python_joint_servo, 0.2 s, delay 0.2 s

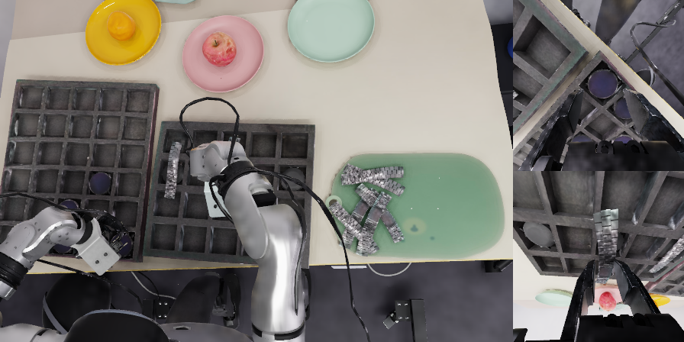R joints -120 -24 122 34 5 -42 45, 331 -26 82, 15 -1 -99, -5 100 -2, 26. L joints -62 94 -69 -13 -2 -27 -70, 189 223 53, -14 -11 -98, -68 73 1, 58. Camera 147 -203 867, 22 16 -96, 2 -99 -16
right.servo_j([-2.098, -0.425, 2.137, 0.595, 0.092, -0.727, 0.784])
right.gripper.move(0.026)
left.servo_j([-1.075, 1.647, -1.209, -0.223, -0.041, -0.467, -1.228])
left.gripper.move(0.058)

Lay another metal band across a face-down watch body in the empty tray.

right.servo_j([-2.075, -0.391, 2.131, 0.587, 0.158, -0.611, 0.820])
right.gripper.move(0.008)
